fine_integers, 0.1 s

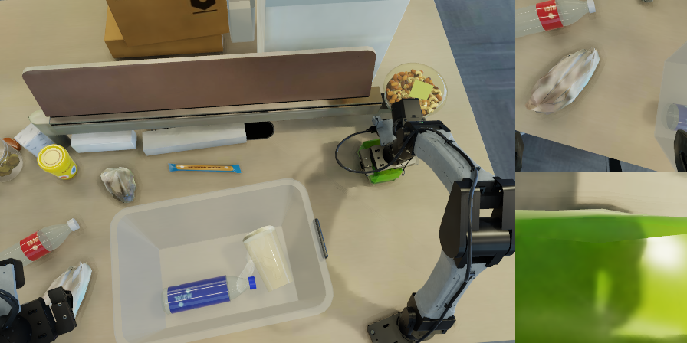R 390 -424 29, 19 1 -98, -10 -99 -3, 97. L 269 358 302, 46 1 -89, 1 -100 -1, 98. Camera 112 30 951, 37 -14 -92, -35 -94 0
39008,-42362,2903,-30994,1668,-2954,9680,26851,35767,30196,-30384,-27,-7384,9820

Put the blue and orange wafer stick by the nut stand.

39851,-42697,6937,-31049,1534,-3602,9820,26858,35762,30207,-30385,-24,-7393,9820
